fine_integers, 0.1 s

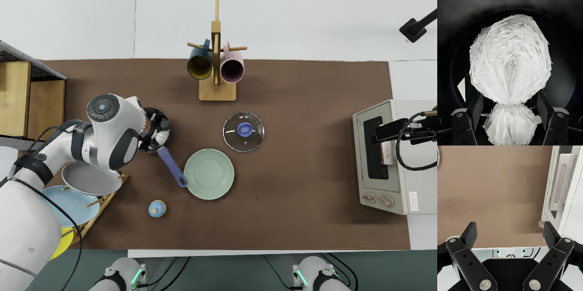R 519 -413 322, -13 -2 -99, -2 -100 2, 88. L 592 252 22, 0 0 -100, 91 -42 0, 66. Camera 458 -4 749, 12 0 -99, -1 -100 0
51885,-41272,32202,31163,-337,-2080,8757,59187,25204,2233,-26440,-16913,-6,6594

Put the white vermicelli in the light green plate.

51885,-41272,32205,31163,-336,-2080,8760,59200,25193,2233,-26434,-16956,8,6307
